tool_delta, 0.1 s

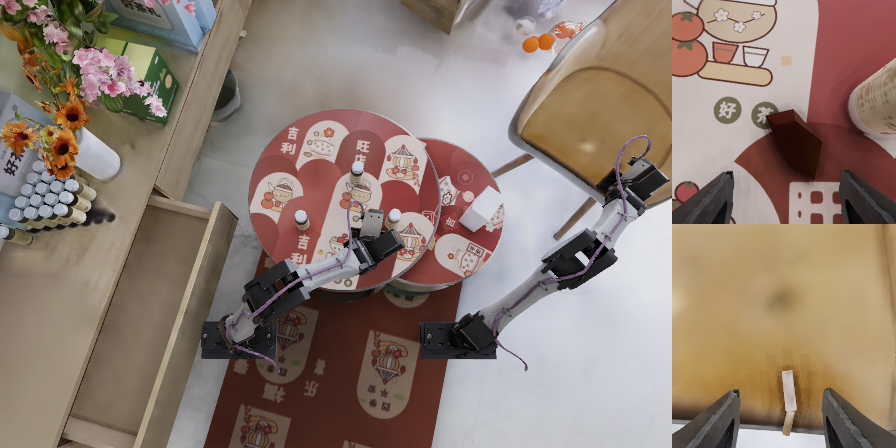R 826 1199 437, 41 73 54, 79 1 -61, 43. L 90 1218 285, 9 82 57, 99 -1 -15, 55. Camera 1262, 0 97 25, 100 0 0

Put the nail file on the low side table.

R500500500500500500499 L517506500499504498501
